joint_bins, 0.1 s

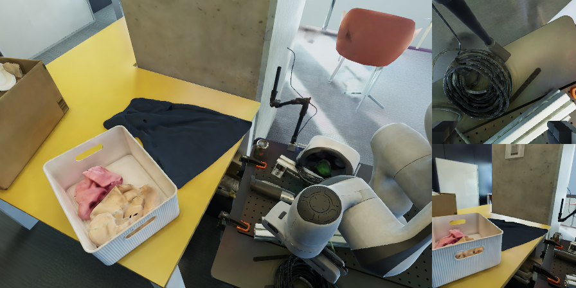R joints 36 -21 15 -169 9 142 20, 203 224 161, -8 -8 -99, 92 -40 -4, 77. Camera 312 503 841, 24 -60 -76, -93 -37 0

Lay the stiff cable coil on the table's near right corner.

126 139 129 129 125 138 129 253
